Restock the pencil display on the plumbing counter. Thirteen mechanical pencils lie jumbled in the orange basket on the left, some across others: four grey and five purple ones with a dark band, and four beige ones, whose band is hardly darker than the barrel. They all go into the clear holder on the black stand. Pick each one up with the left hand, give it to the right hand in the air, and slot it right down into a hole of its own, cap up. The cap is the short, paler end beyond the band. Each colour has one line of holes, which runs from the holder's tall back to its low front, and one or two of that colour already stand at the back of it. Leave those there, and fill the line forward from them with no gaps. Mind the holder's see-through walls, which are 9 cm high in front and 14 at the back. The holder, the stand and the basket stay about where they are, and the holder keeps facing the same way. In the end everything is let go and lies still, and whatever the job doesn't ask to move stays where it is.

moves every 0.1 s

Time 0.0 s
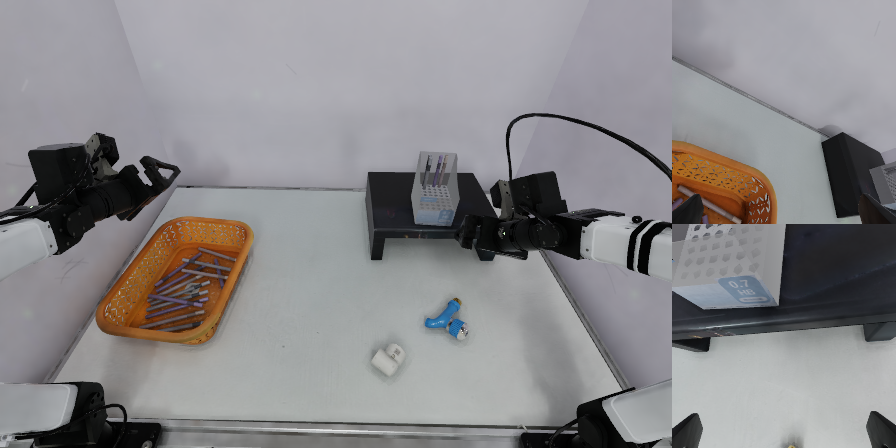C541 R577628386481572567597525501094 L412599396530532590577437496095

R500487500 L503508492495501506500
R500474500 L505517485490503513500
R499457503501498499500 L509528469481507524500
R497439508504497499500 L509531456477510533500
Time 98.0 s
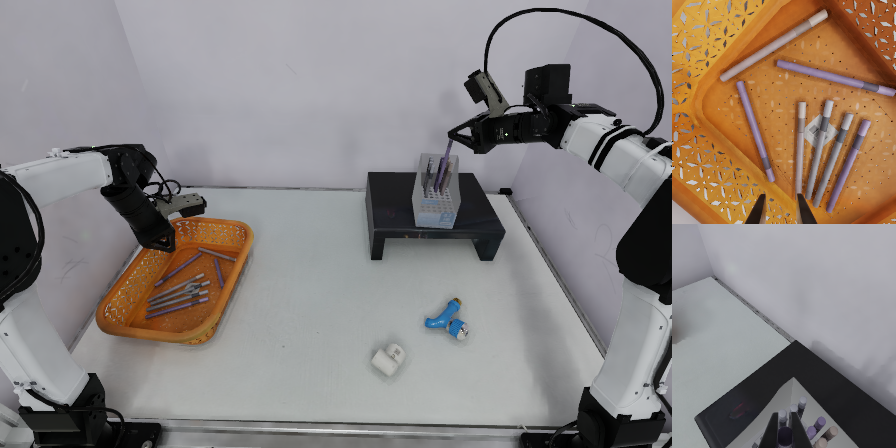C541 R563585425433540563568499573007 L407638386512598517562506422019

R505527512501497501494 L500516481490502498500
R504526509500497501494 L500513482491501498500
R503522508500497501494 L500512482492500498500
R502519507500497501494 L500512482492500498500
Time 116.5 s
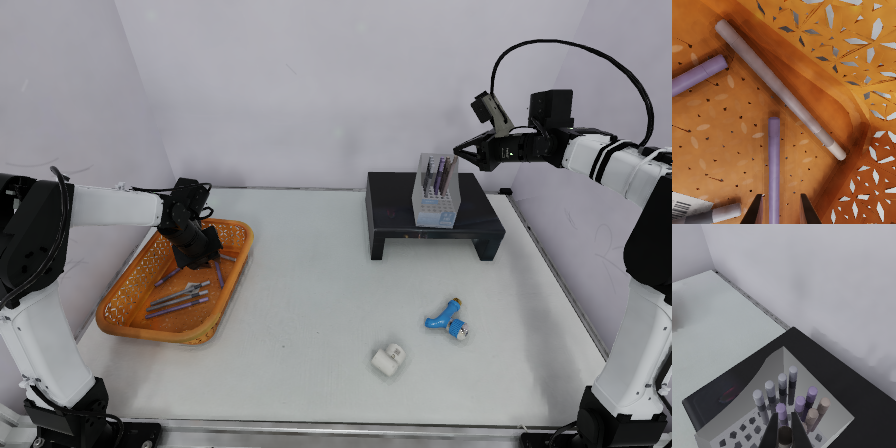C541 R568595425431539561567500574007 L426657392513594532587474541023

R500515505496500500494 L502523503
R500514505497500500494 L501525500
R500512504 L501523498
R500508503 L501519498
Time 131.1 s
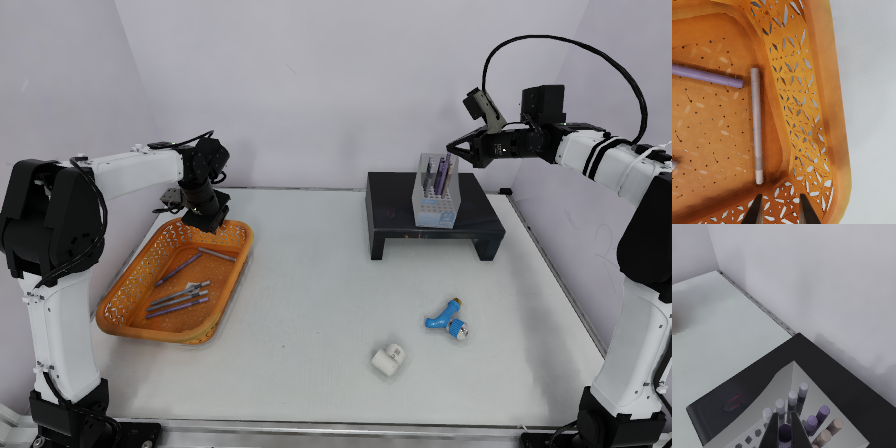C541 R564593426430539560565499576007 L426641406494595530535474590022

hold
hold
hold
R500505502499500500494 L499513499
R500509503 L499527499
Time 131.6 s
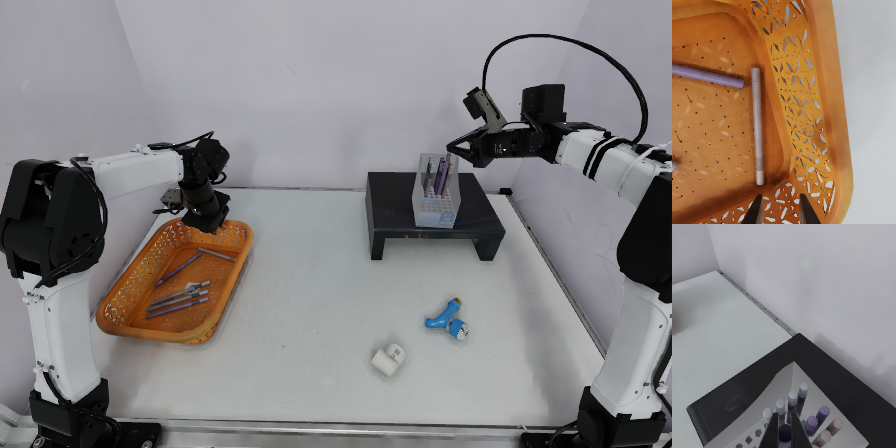C541 R564593426430539560565499576007 L426643405493595529535475590022

R500513504497500500494 L498541499
R500515505497500500494 L499546503
R500514505 L500537508504500499500
R500512504497500500494 L501526511505500499500
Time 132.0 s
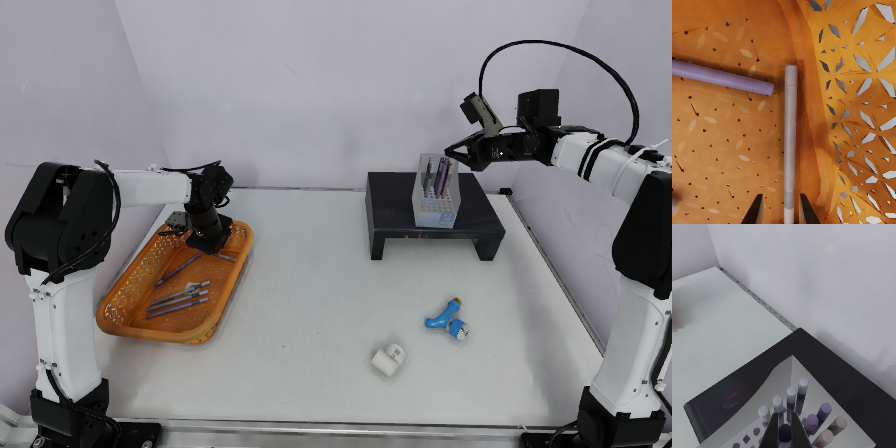C541 R564597427430541559565501576007 L425658402492597525535479591022

R500509503 L502515513506500498500
R501507502 L501511513506500498500
R501503503 L501512509504500499500
R501500505 L500513507503500499500
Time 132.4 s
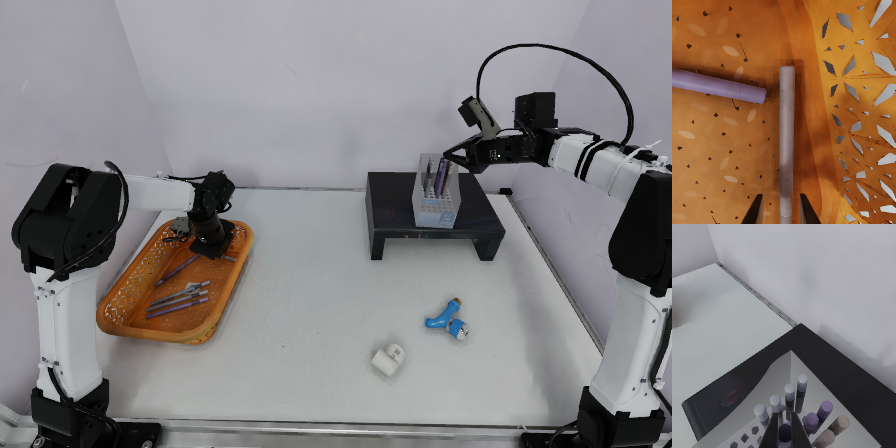C541 R564599428430542558565502576007 L425662404493596528535476591022

R500500505 L500511506
R501501503 L500508505
R501501501 L500504505
L500504505
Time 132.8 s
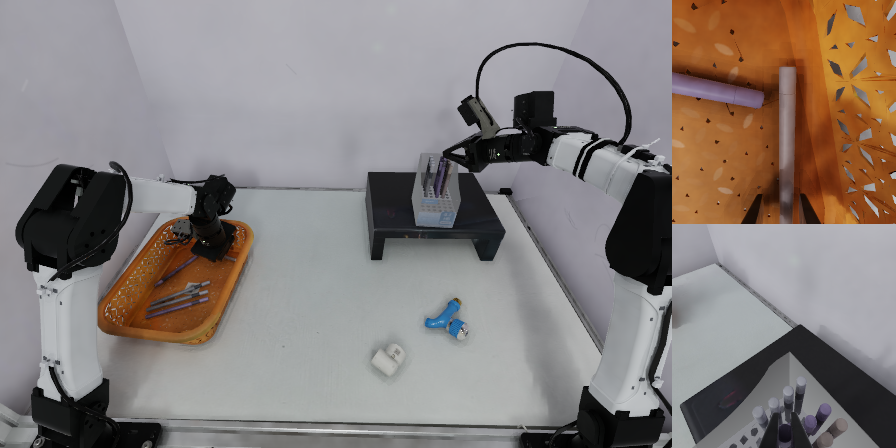C541 R564599428430542558565503576007 L426664404493595529535475590022

L499504504
L499504503
L499504502
L499504502
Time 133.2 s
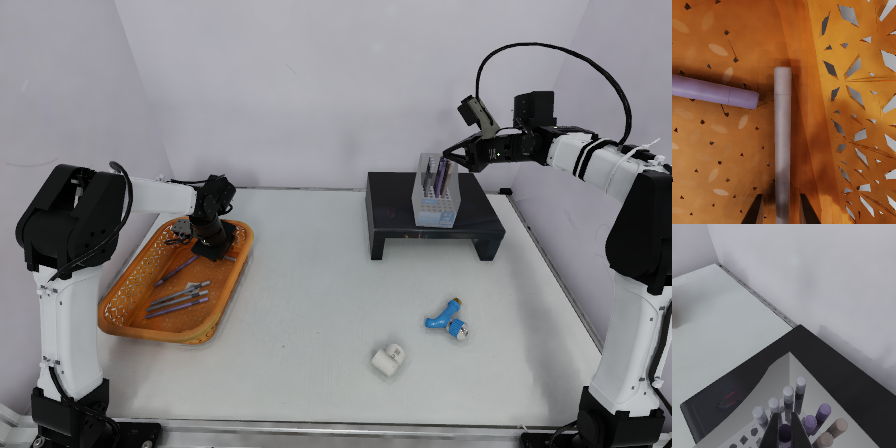C541 R564599428430542558565503576007 L426664405494595530535474590022

L499504501
L499504500
L499504500
L499504499
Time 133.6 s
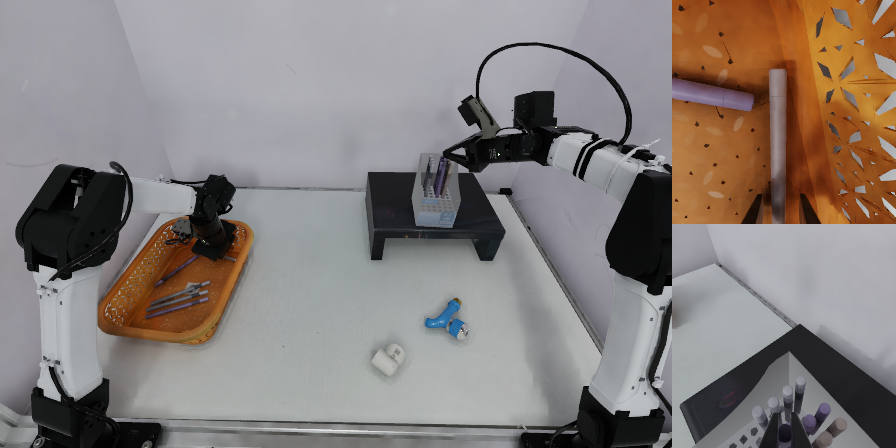C541 R564599428430542558565503576007 L426664405494595531535473590022

L499504498
L499504498
L499504498
R500503501 L499503498
R500506501499500500494 L499501498
R500509502 L499502498499500500492
R500511503498500500494 L499503498499500500492
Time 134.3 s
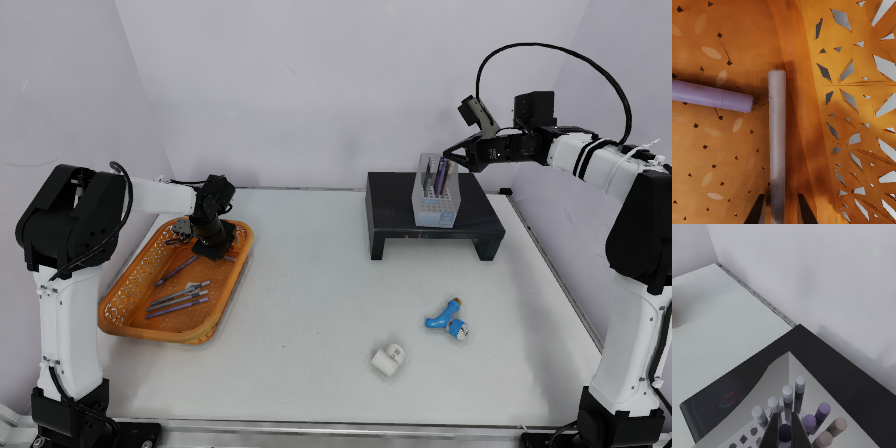C541 R564599428430542558565503576007 L426664406494595531534473590017

R500510502 L499503498499500500481
R499509502 L500502498499500500486
R500505501 L500501498499500500494
R499503501 L500501497498500500494
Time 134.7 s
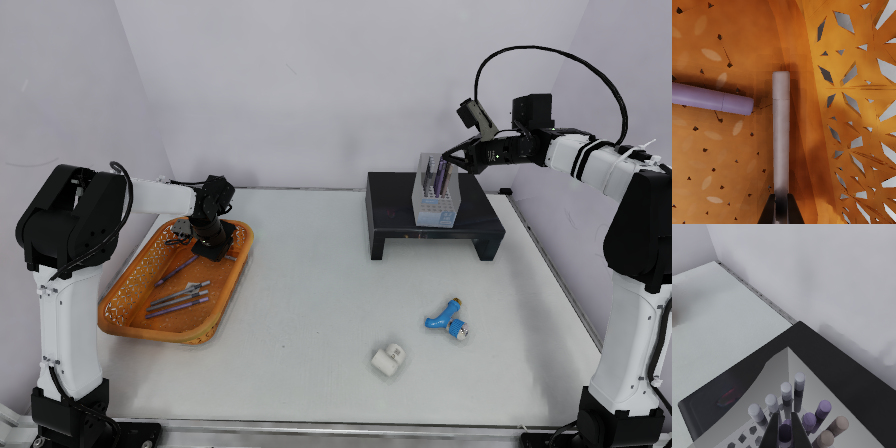C541 R564601429430543557565504576007 L425664406494595531534472590007

R499503501 L500501497498500500494
R499503501 L500501497
R499503500 L500501497
R500503500499500500516 L500485496
R499502500500500500516 L499469495
R499486500500500500540 L497440490499500502494
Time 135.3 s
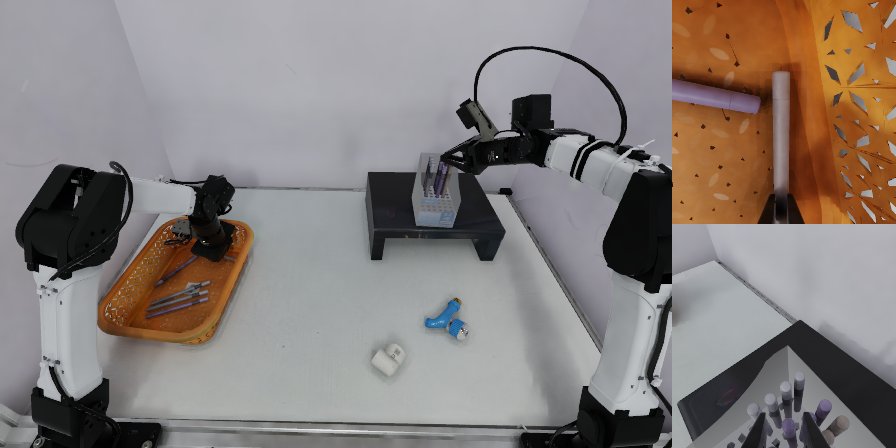C541 R564601429430543557565504576021 L425664405494595530534474590007

R499471500500500500539 L495412488502499504494
R491461491506497497529 L499389494509498510494
R483458480512494494509 L502375499514498516494
R468480462521489489500 L521388498513507514494
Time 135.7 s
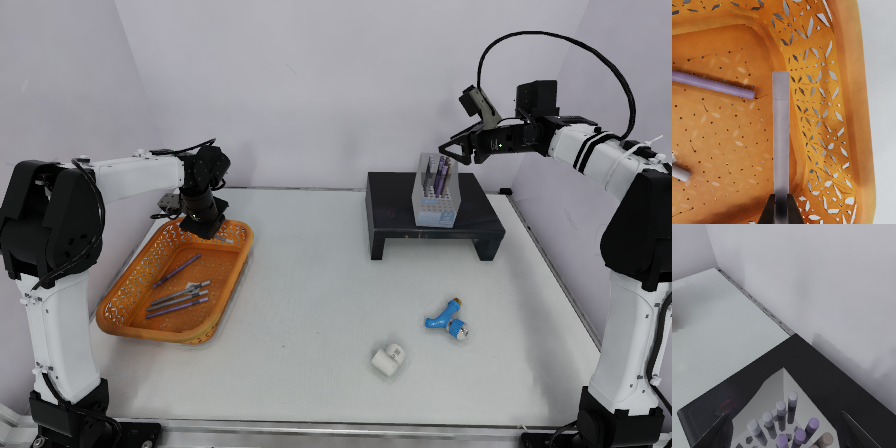C541 R563594429430541558563499577059 L425640404487594531535475590007

R455489447530485484500 L540409491508517509494
R442492436542481480500 L558429481503530500494
R438484438552478479500 L570437478502539494494
R440481442558478479500 L580445474502547489494
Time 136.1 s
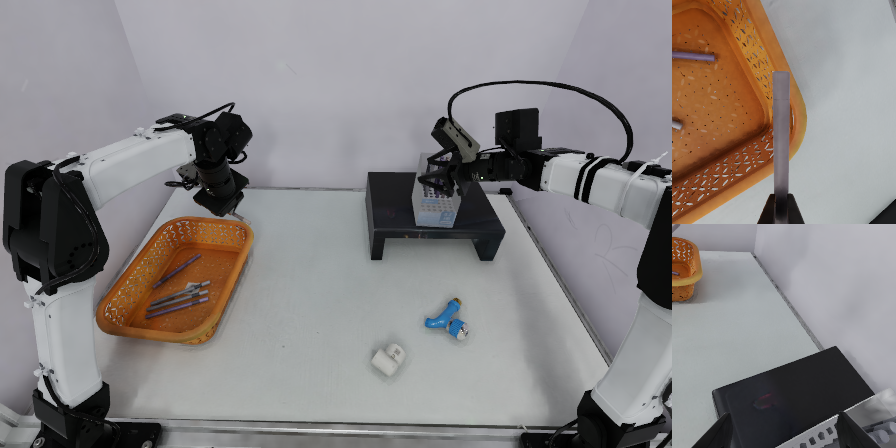C541 R546600409424538553543468585060 L442623402495593536557473578007

R443483445560479480500 L589449470503552485494
R444486446560479480500 L592457464504555483494
R444488445560480480500 L593460459506556482494
R445488444560480481500 L585465458508553482494
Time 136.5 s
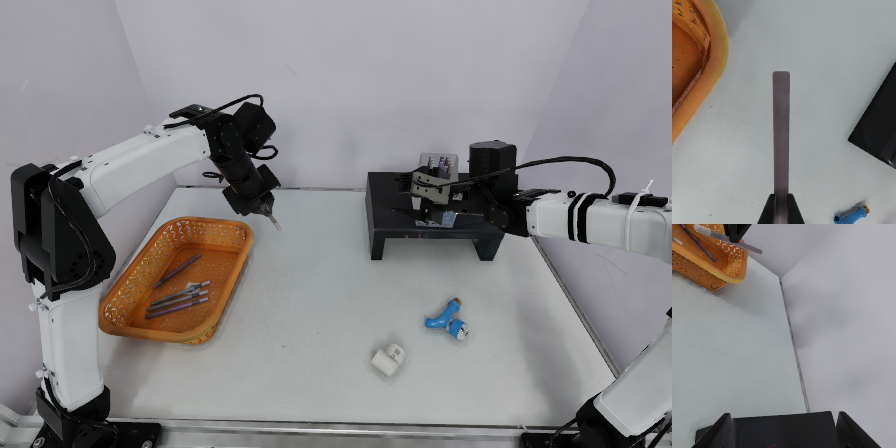C541 R527604391417529547511425566060 L466617392523593528583466545007

R445489443560480481500 L580464460511550480494
R446490445557481483500 L564465470512541481494
R446491448555483484500 L550467476512532483494
R450494462544488488500 L533468485511521486494
